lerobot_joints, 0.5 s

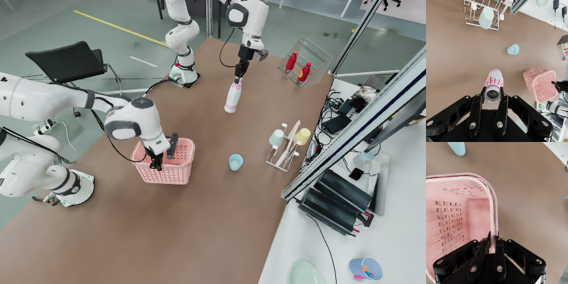R joints 17 -7 22 -132 -11 122 19, 393 -257 245, 10 -20 -98, 45 -87 22, 14. L joints -10 -9 -3 -122 -26 116 -2, 496 320 358, 0 -40 -92, 1 -92 40, 38. Camera 785 -458 1060, -26 46 -85, 87 50 0
{"right_j1.pos": 16.8, "right_j2.pos": -7.1, "right_j3.pos": 22.4, "right_j4.pos": -132.4, "right_j5.pos": -10.8, "right_j6.pos": 122.4, "right_j7.pos": 18.5, "right_grip.pos": 16, "left_j1.pos": -10.5, "left_j2.pos": -8.5, "left_j3.pos": -3.2, "left_j4.pos": -121.5, "left_j5.pos": -25.9, "left_j6.pos": 116.1, "left_j7.pos": -2.4, "left_grip.pos": 44}

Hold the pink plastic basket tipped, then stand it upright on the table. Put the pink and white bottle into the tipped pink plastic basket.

{"right_j1.pos": 22.2, "right_j2.pos": 12.4, "right_j3.pos": 27.5, "right_j4.pos": -108.7, "right_j5.pos": -19.6, "right_j6.pos": 104.6, "right_j7.pos": 51.5, "right_grip.pos": 0, "left_j1.pos": -15.8, "left_j2.pos": -14.5, "left_j3.pos": -7.2, "left_j4.pos": -129.5, "left_j5.pos": -38.1, "left_j6.pos": 122.6, "left_j7.pos": -4.0, "left_grip.pos": 0}
